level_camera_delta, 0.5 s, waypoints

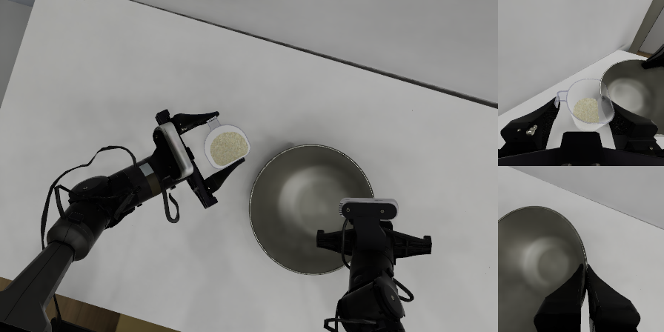R 197 819 -44, 21 84 50, 98 -22 -5, 3. L -40 811 75, 81 37 44, 49 -2 -87, 78. Camera 953, 0 100 4, 100 0 0

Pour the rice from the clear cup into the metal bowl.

R499501501500501500497 L550468453538540500472
